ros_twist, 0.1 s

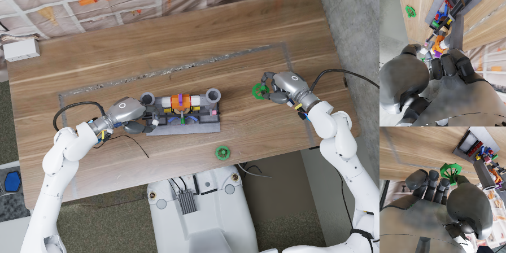R 547 -296 285, 12 47 -87, -94 33 5, 13, tips -44 -147 236, -43 -169 235, -11 -127 172, 11 -127 167, 23 -134 139. L 498 93 323, -24 -43 -87, 88 -48 -1, 15, tips -68 152 217, -69 179 220, -32 148 127, -13 151 125, 2 166 111. Camera 290 20 1384, 16 -3 -99, -21 -98 0

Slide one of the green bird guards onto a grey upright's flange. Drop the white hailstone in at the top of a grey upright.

right_twist: {linear: {x: 0.018, y: 0.032, z: 0.021}, angular: {x: 0.03, y: 0.02, z: -0.02}}
right_gripper: {position: 0.000}
right_thumb: {thumb_x: 0.000, thumb_y: 0.000, thumb_z: 0.000}
right_index: {index_x: 0.000, index_y: 0.000, index_z: 0.000}
right_middle: {middle_x: 0.000, middle_y: 0.000, middle_z: 0.000}
right_ring: {ring_x: 0.000, ring_y: 0.000, ring_z: 0.000}
right_little: {little_x: 0.000, little_y: 0.000, little_z: 0.000}
left_twist: {linear: {x: 0.094, y: 0.022, z: 0.018}, angular: {x: 0.03, y: 0.05, z: 0.08}}
left_gripper: {position: 0.000}
left_thumb: {thumb_x: 0.000, thumb_y: 0.000, thumb_z: 0.000}
left_index: {index_x: 0.000, index_y: 0.000, index_z: 0.000}
left_middle: {middle_x: 0.000, middle_y: 0.000, middle_z: 0.000}
left_ring: {ring_x: 0.000, ring_y: 0.000, ring_z: 0.000}
left_little: {little_x: 0.000, little_y: 0.000, little_z: 0.000}
